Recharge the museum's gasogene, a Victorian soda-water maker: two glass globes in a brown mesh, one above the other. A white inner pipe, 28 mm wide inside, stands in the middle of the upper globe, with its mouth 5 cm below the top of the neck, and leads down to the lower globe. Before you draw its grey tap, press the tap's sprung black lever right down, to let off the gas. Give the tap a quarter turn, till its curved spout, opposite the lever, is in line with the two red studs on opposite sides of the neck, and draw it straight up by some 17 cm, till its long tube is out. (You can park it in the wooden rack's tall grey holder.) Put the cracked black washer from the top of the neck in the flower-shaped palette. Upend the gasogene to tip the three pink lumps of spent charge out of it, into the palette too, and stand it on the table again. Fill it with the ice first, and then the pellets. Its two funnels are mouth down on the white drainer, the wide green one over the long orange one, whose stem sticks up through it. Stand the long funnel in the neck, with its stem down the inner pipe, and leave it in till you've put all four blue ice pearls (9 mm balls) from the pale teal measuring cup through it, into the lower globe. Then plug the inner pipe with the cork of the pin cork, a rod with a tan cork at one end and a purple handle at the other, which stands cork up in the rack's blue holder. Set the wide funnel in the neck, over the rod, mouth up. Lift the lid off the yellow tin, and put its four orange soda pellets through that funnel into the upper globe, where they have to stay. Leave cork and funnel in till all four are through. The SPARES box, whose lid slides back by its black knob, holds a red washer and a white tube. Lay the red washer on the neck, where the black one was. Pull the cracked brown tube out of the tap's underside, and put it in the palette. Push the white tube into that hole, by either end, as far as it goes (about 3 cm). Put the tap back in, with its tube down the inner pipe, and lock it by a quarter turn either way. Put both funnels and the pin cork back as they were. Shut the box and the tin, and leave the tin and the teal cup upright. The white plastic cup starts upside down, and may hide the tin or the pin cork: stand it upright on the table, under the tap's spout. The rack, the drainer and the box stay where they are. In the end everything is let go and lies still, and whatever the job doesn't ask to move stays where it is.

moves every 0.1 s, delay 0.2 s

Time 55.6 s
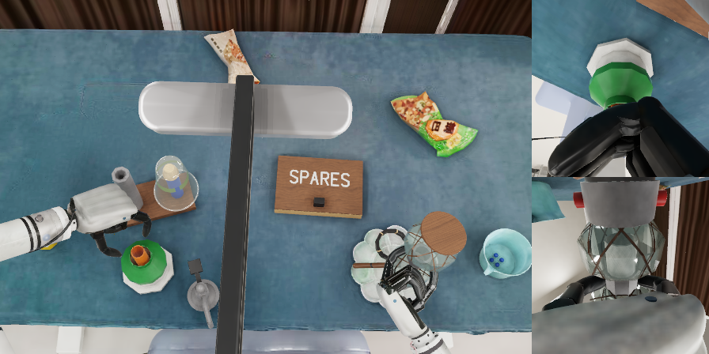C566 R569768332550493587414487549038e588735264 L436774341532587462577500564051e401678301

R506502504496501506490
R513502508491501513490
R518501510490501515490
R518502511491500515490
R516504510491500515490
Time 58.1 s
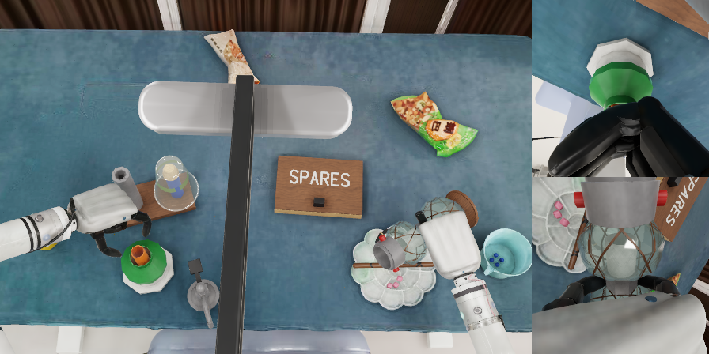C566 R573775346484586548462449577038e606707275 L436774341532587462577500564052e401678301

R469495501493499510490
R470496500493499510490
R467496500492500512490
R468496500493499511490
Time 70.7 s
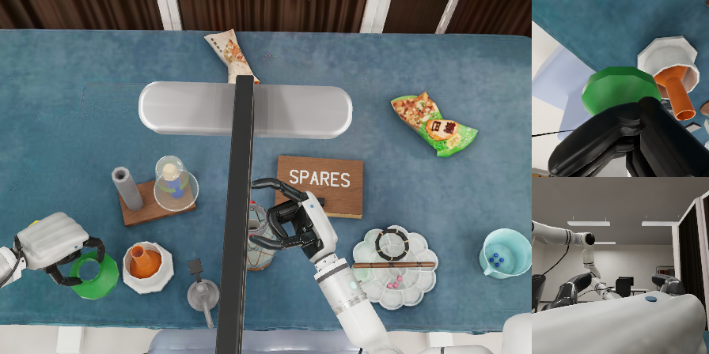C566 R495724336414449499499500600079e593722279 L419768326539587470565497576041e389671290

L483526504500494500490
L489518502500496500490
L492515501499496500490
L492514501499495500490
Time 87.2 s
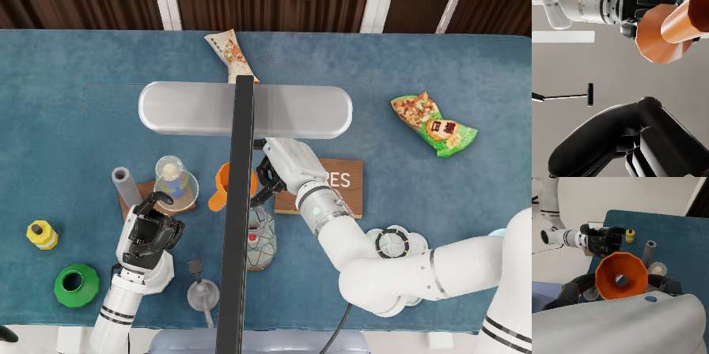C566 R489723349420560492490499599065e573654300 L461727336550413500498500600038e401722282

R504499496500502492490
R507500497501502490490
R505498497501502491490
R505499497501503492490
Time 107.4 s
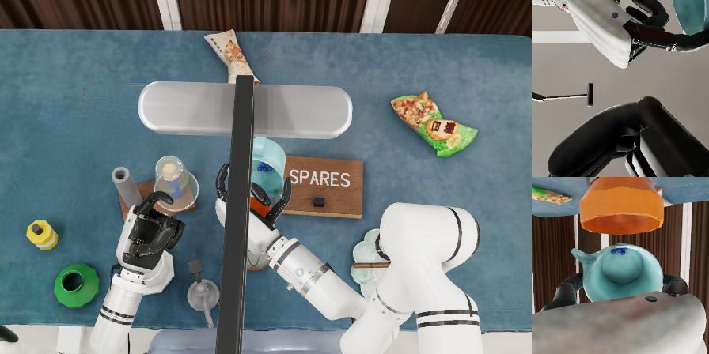C566 R496732355524528593403499525094e551679312 L461727336550413500498500600039e401722282

R499501496507500499490
R499501496506499499490
R499501497506499499490
R499500497507500499490
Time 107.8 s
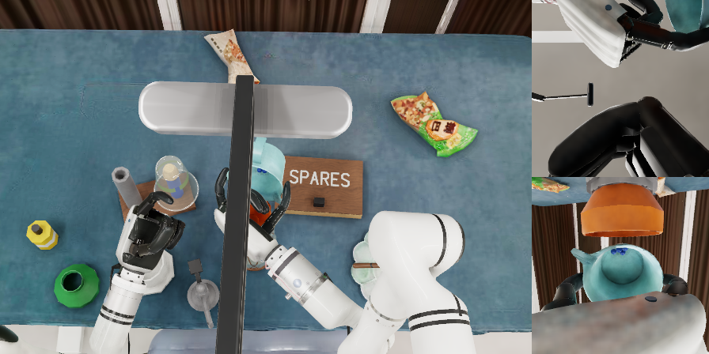C566 R496732354525519595403499525094e549686312 L461727336550413500498500600039e401722282

R499501497507500499490
R499501497506500499490
R499501497506500498490
R499501496507500499490
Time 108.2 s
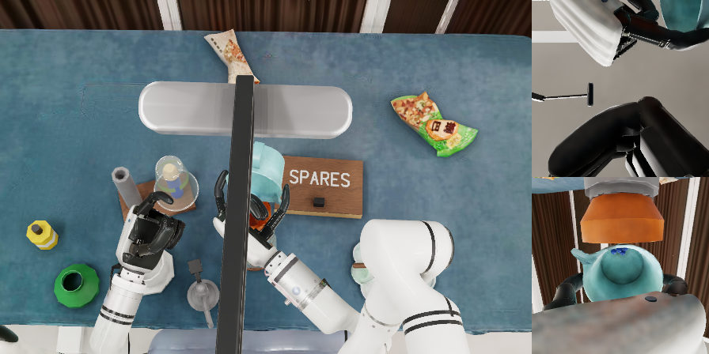C566 R495732353525509596403499525094e547691311 L461727336550413500498500600039e401722282

R499501496507500499490
R499501496506499499490
R499500497506499499490e505511498
R499499497507500498490e507512498
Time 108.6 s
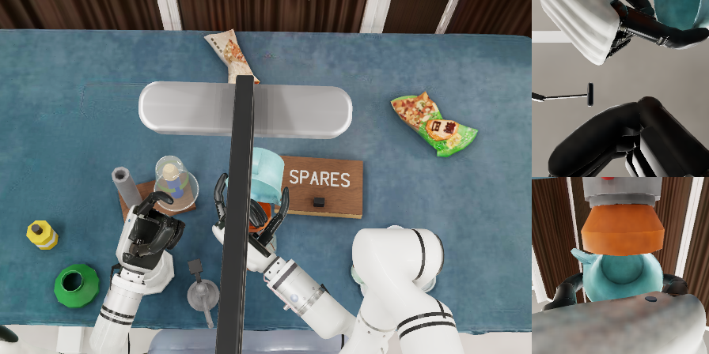C566 R495732351525499597403499525094e545696310 L461727336550413500498500600039e401722282

R499500497506500499490
R498501497506500499490
R499500497507500499490
R499500496506499499490
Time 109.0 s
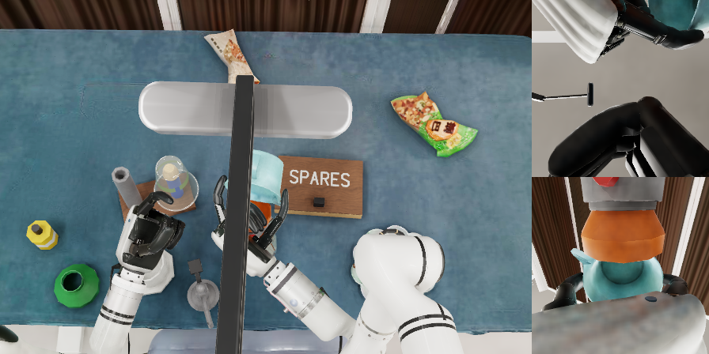C566 R495732350525489596403499525094e546701310 L461727336550413500498500600039e401722282

R499500496506500499490e506511497
R499500497507500499490e508512497
R499502497506500499490
R499501497506500498490
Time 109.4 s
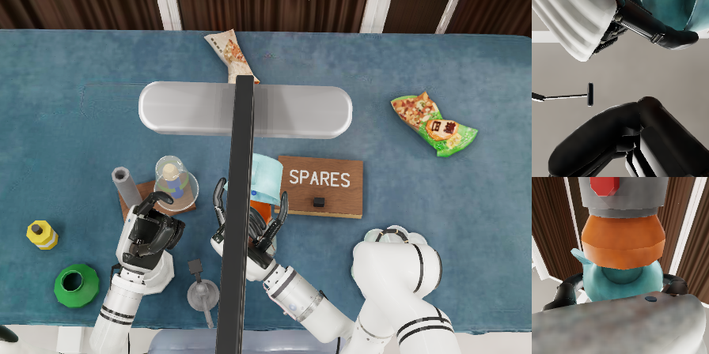C566 R495732349525478594403499525094e546705308 L461727336550413500498500600039e401722282

R499501496506499499490
R499500497507499499490
R499501496507500498490e508511496
R499501496507500498490e510511496
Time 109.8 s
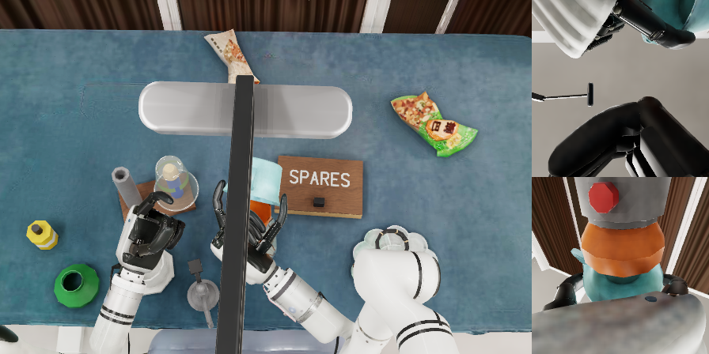C566 R494732348524469592403499525094e547709307 L461727336550413500498500600039e401722282

R499501497506500499490
R499500498503500500490
hold
hold
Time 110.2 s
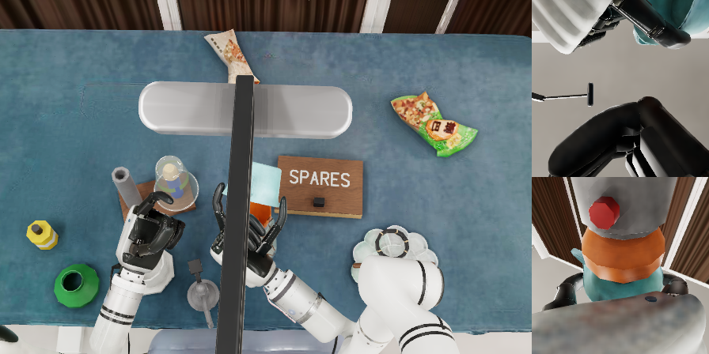C566 R494732347523460589403499525094e549713305 L461727336550413500498500600039e401722282

hold
hold
hold
hold
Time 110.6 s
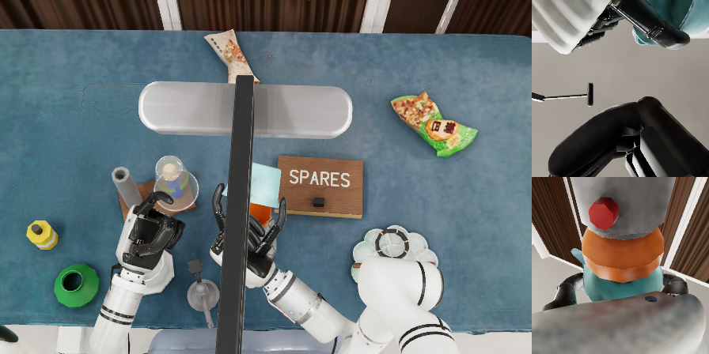C566 R494732347523460589403499525094e549713305 L461727336550413500498500600039e401722282

hold
hold
hold
hold
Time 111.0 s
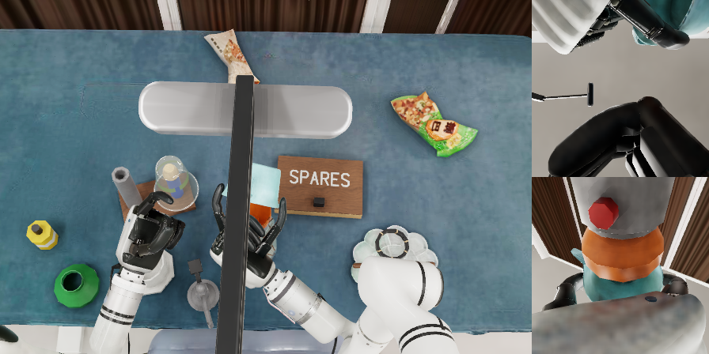C566 R494732347523460589403499525094e549712305 L461727336550413500498500600040e401722282

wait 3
R501500504492500502490
R501499507485499504490
R502497509483500504490
R502498509482500503490
R502499510481500503490
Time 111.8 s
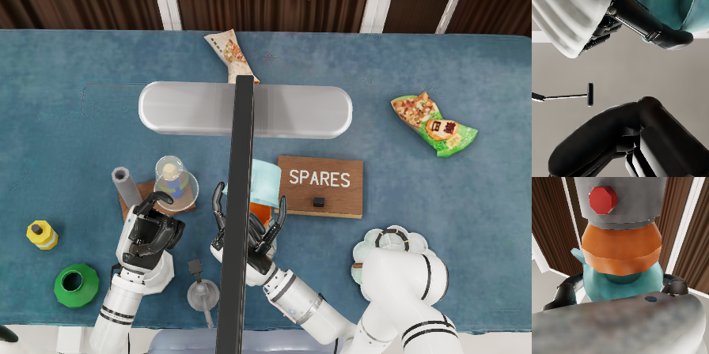C566 R494732348524475594403498524094e550708307 L461727336550413500498500600040e401722282

R503499510482501504490
R503498509482501504490
R502497509482500503490
R502496511482500503490
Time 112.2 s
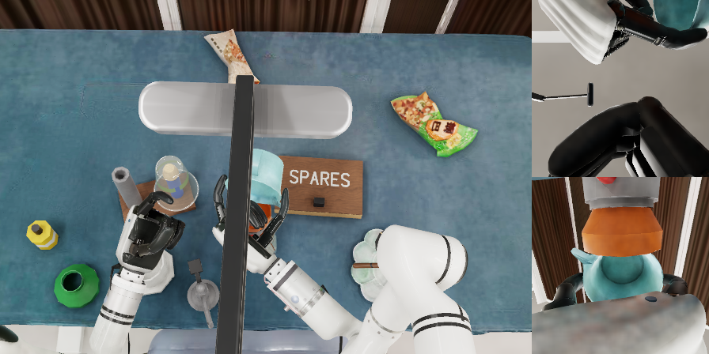C566 R495733351525504597403498525094e554697310 L461727336550413500498500600040e401722282

R503497511482500503490
R503496512482500503490
R503495512482500503490
R507495513488506506490
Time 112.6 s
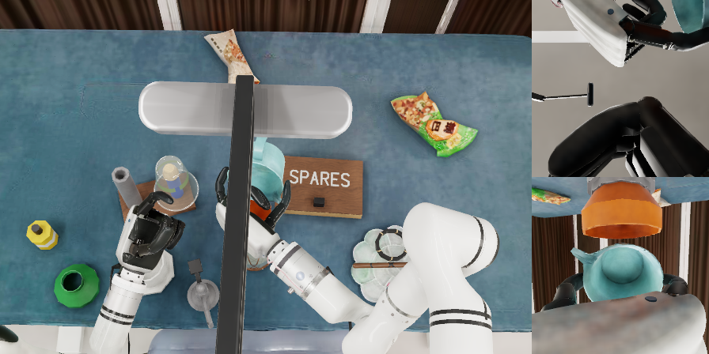C566 R496732355523532592403498525094e560683312 L461727336550413500498500600040e401722282

R510497513493511509490
R517504508493514511490
R525505505494515512490
R531509500493514511490e515522499
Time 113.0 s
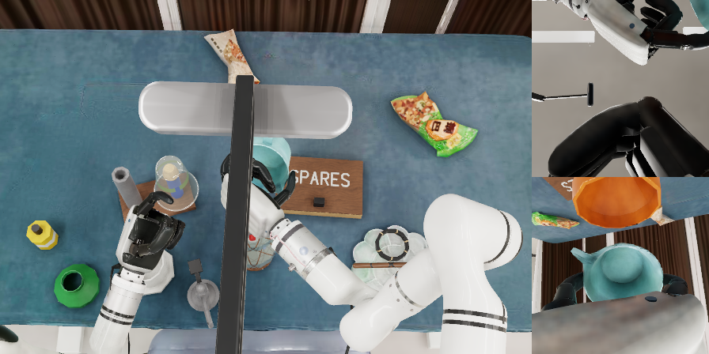C566 R499731360526549583407492535094e564676310 L461727336550413500498500600040e401722282

R534511498494513511490
R524509498496509507490
R522509496496507506490
R528511495496509508490
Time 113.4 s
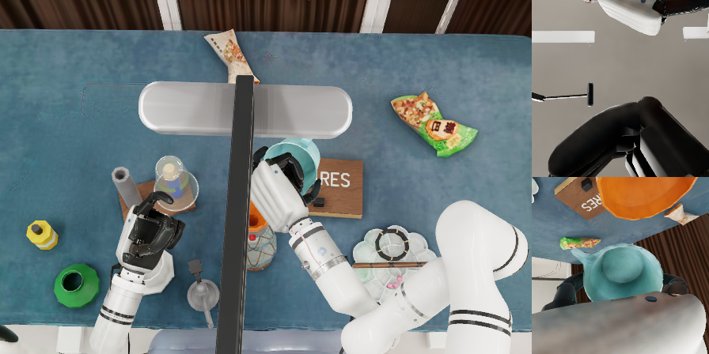C566 R511734360533560573417482553094e569684310 L461727336550413500498500600040e401722282

R533513495496510507490
R531513494496508507490
R532513494496508507490
R534514493496509506490
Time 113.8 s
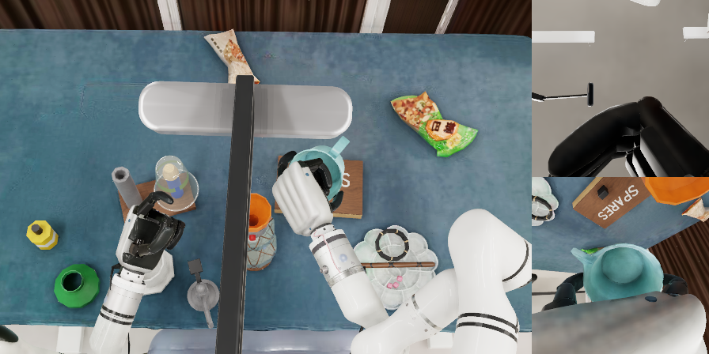C566 R522739358534568565426476563094e574689308 L461727336550413500498500600040e401722282

R522509495497506504490
R521510495497505504490
R527513494497506506490
R535515494496508506490
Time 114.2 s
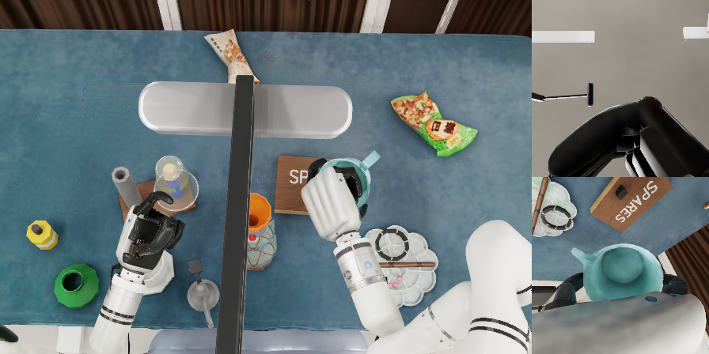C566 R533744356535574558436474572094e581693305 L461727336550413500498500600040e401722282

R523509497498505503490
R523509497498505503490
R528512495497506505490
R536515494496507504490
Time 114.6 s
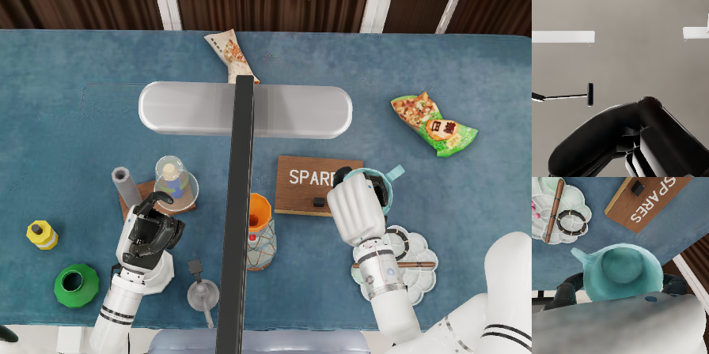C566 R544749353533579552444472578094e587695301 L461727336550413500498500600040e401722282

R523510496498505503490
R523510497498505503490
R527513495497506505490
R536515494496507504490
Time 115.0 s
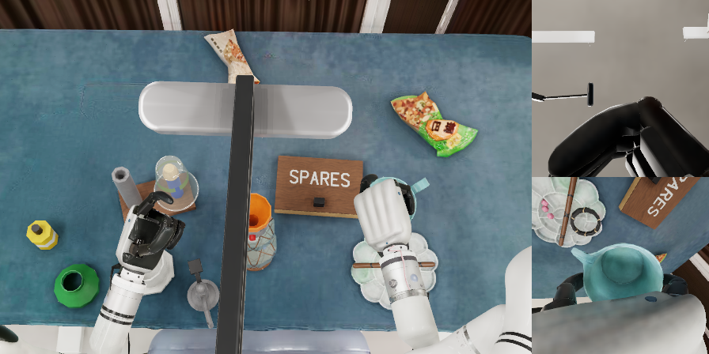C566 R554754351531583546453472584094e593696296 L461727336550413500498500600040e401722282

R524510496497504502490
R524510497498504502490
R528514496497506505490
R535516494496508504490
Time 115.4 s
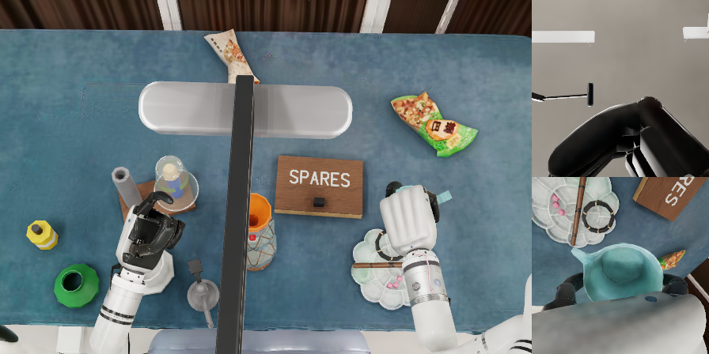C566 R565759349528587540462472588094e598695292 L461727336550413500498500600040e401722282

R523510496497505502490
R524511496497505502490
R529514496496506504490
R537516495495507504490
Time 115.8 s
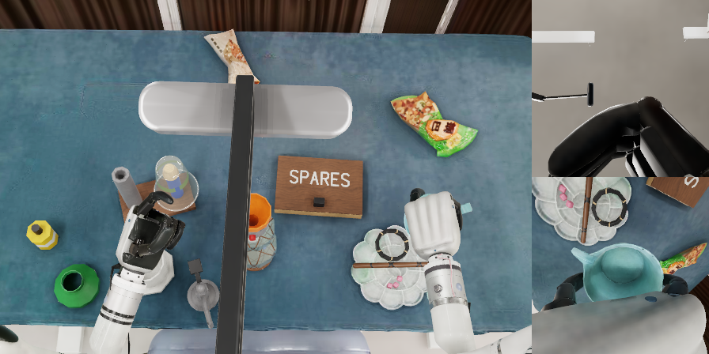C566 R575764347525591534471474592094e602693287 L461727336550413500498500600040e401722282

R525511496497505503490
R525511496497505502490
R528514496496506505490
R536516495495508505490
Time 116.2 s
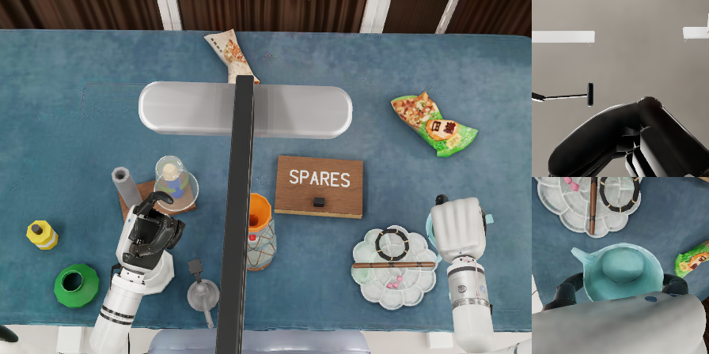C566 R586769345522594528480476595094e606691283 L461727336550413500498500600040e401722282

R525511496496506502490
R524511496496506503490
R528514497495508506490
R536516495494509505490
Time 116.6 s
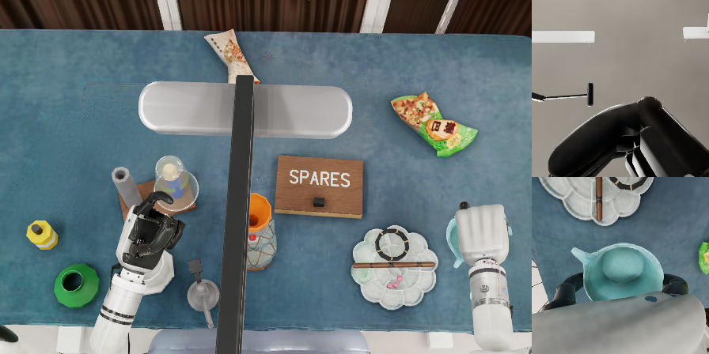C566 R596775343517596521491481598094e608689280 L461727336550413500498500600040e401722282

R522509498496505503490
R518509498496506503490
R517510499496507505490
R519509498496507504490
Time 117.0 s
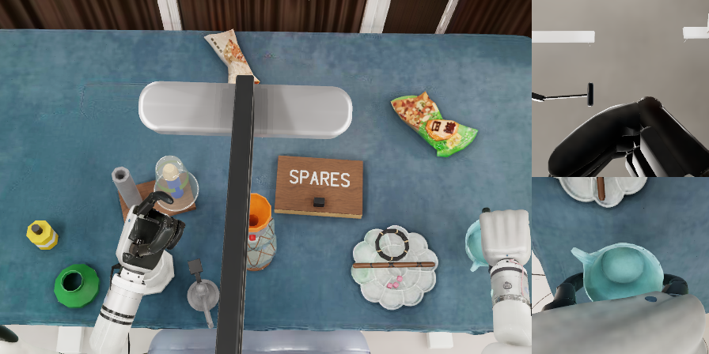C566 R606780341511599513502487599094e609687279 L461727336550413500498500600040e401722282

R516507499497505503490
R512505499497504502490
R509505499497505503490
R506505500497505504490
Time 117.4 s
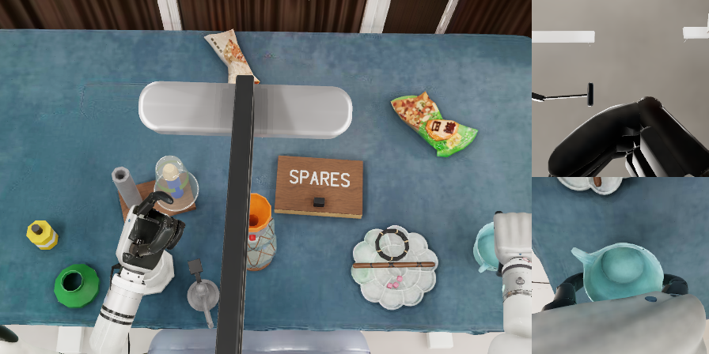C566 R612784340505600507511492599094e609686278 L461727336550413500498500600040e401722282

R506504501497504503490
R506503501498504502490
R505503501498504502490
R505504500498504503490
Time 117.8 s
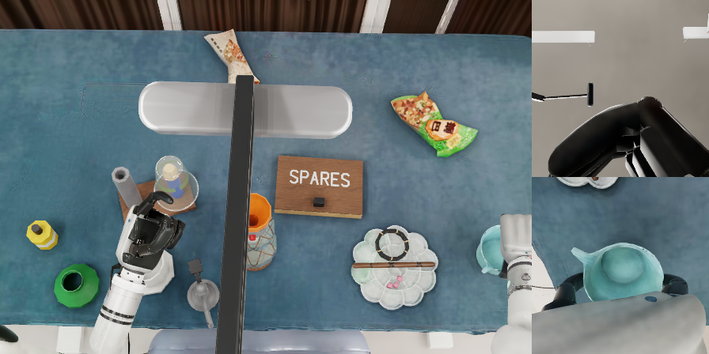C566 R614786340501600503517497599094e609685279 L461727336550413500498500600040e401722282

R504503501498504502490
R504501501
R501499502
hold
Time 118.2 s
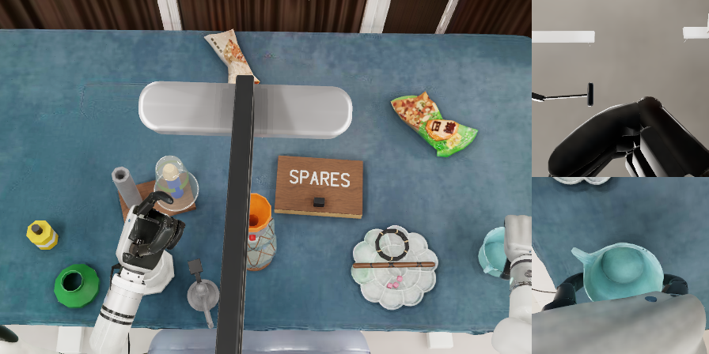C566 R616788340498600500522500598094e608684279 L461727336550413500498500600040e401722282

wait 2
R502501500500502497490
R503504499499504494490
R498507499499503497490
R497507500
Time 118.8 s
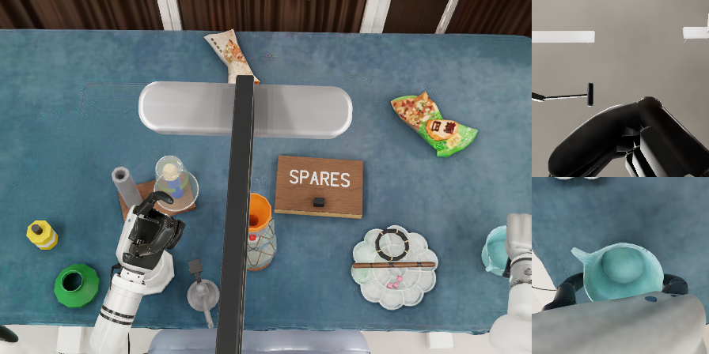C566 R617788340502600500524500597094e608685280 L461727336550413500498500600040e401722282

R500506500
R500504499
R499502499
hold
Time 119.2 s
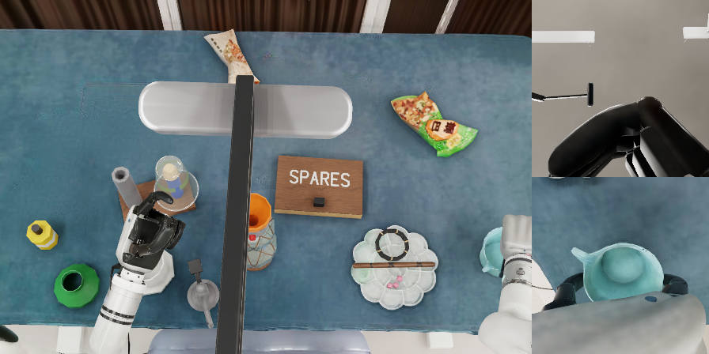C566 R617790340503600499526500597094e607687282 L461727336550413500498500600040e401722282

hold
R500500499500500501515
R500500499500500501515
R501500499500500500510
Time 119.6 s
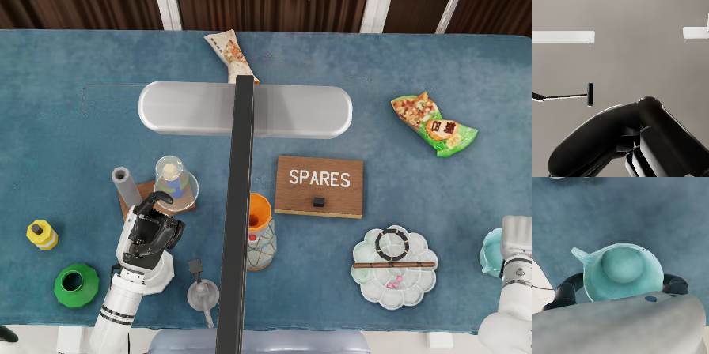C566 R616790340503600499526500597094e607688282 L461727336550413500498500600040e401722282

hold
hold
hold
R499491501
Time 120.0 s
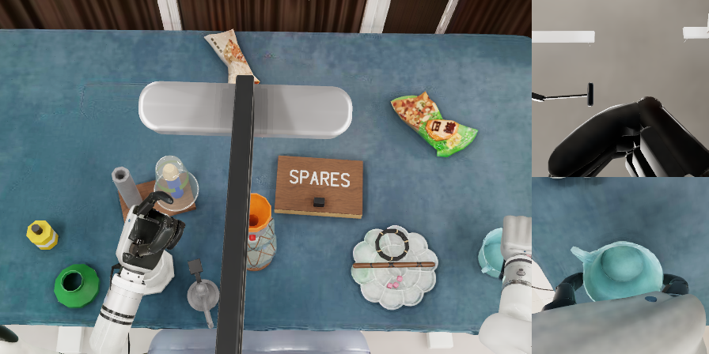C566 R617790340503600499526500597098e607687282 L461727336550413500498500600040e401722282

R499481502
R491468504502500503500
R482462504503499507500
R474470506503499507500
R470480507502498505500
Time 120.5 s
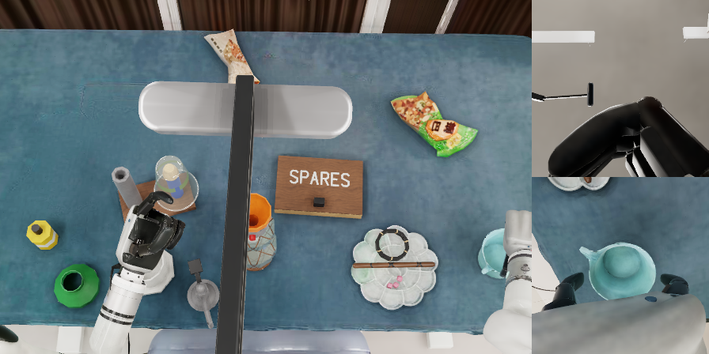C566 R614782340499600500526500597098e607680281 L461727336550413500498500600040e401722282

R466486506501498505500
R482491504501500503500
R480492505501500503500
R473491505501500503500
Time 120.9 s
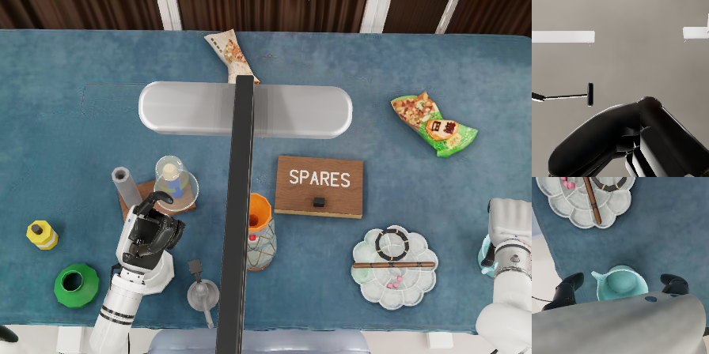C566 R602774343492600503523499597098e606673281 L461727336550413500498500600040e401722282

R464488508502498504500
R479494504501499503500
R479494504501500503496
R471493504501500504500
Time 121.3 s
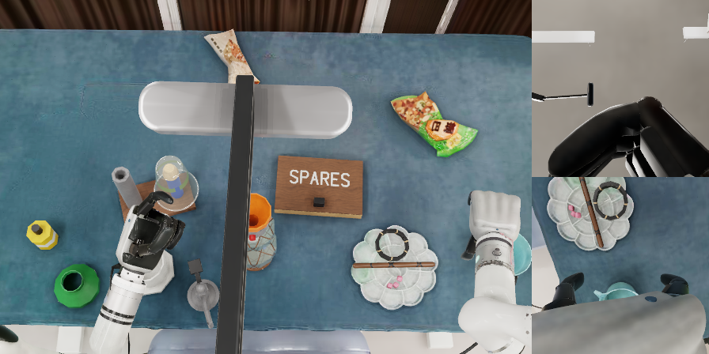C566 R592770345487599505522498597098e604672284 L461727336550413500498500600040e401722282

R461491507501498505500
R479495504
R479495504501499502500
R472493504501499503500
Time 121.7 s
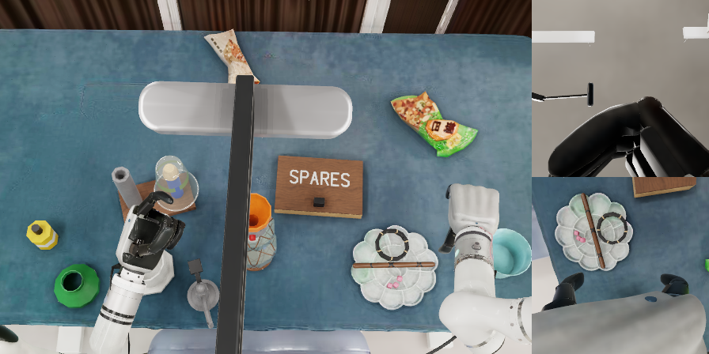C566 R581767348483598506521498598098e601673288 L461727336550413500498500600040e401722282

R461491506501498504500
R478495503
R478495502500499503500
R472493503500499503500
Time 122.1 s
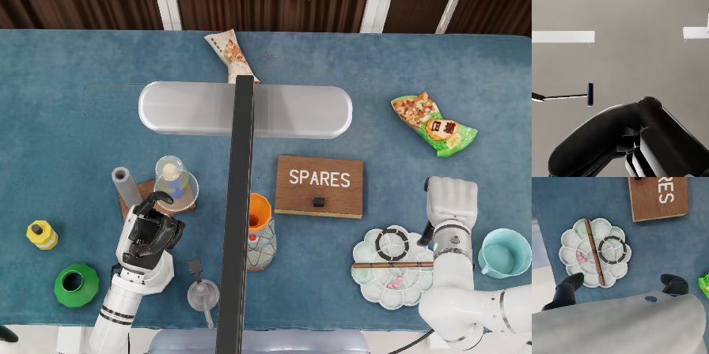C566 R571764350479598507520497598098e598674292 L461727336550413500498500600040e401722282

R462490505501498504500
R478495503
R479495502500499502500
R472492502500498503500
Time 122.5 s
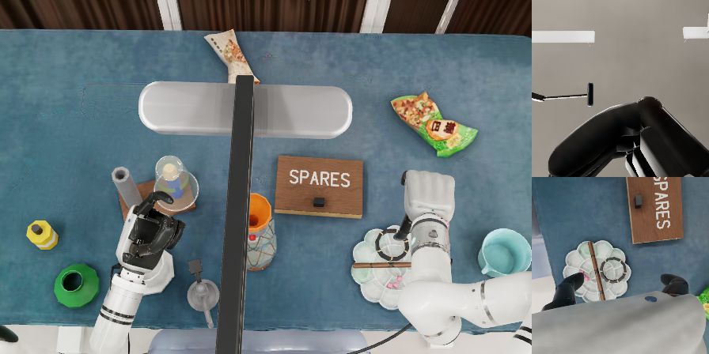C566 R560761352475596508518497598098e593674297 L461727336550413500498500600040e401722282

R462489503500497504500
R478494501
R478493500500499503494
R473490500500499503494
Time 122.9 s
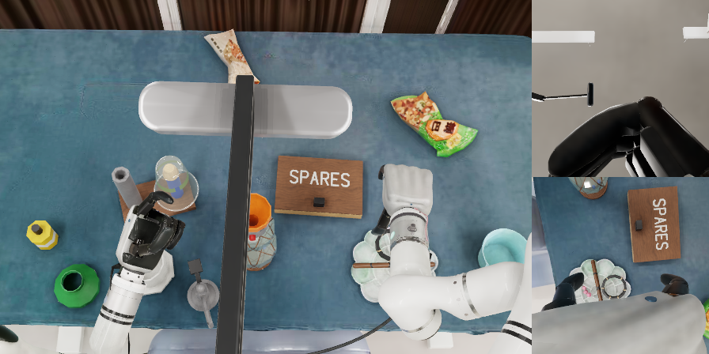C566 R549758353471595507516497599098e588674300 L461727336550413500498500600040e401722282

R464487500501497504500
R479493499500498502500
R479493497500498502500
R473489496500498503500
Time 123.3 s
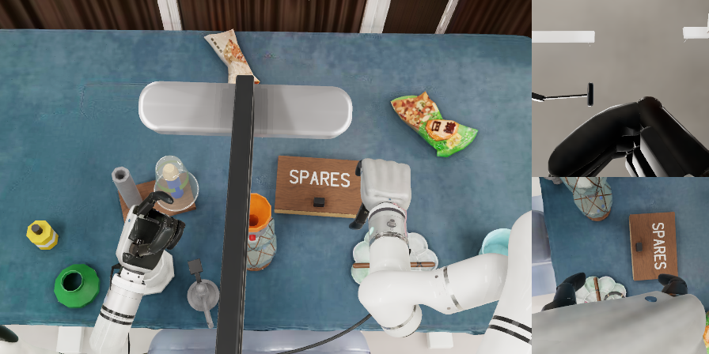C566 R539754354467594508514497599094e583674303 L461727336550413500498500600040e401722282

R464485496500497504500
R480492497
R480491496500498502495
R475488494500498503495
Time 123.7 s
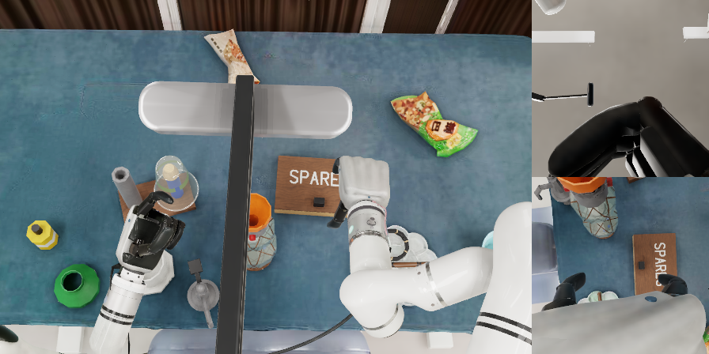C566 R528750353463593507511497599094e577673306 L461727336550413500498500600040e401722282

R465484493500497504500
R480492495e486492503
R481491494499498502500e487491502
R476488492499497503500
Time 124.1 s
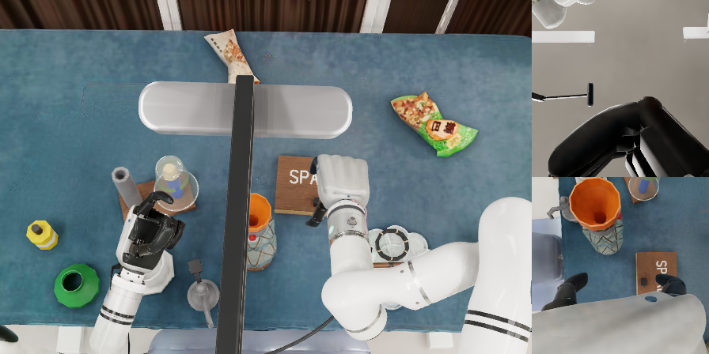C566 R518745351459591506508497600088e572671308 L461727336550413500498500600040e401722282

R471484492500497504500
R481491494
R484496495500498502500
R484498494499497503500
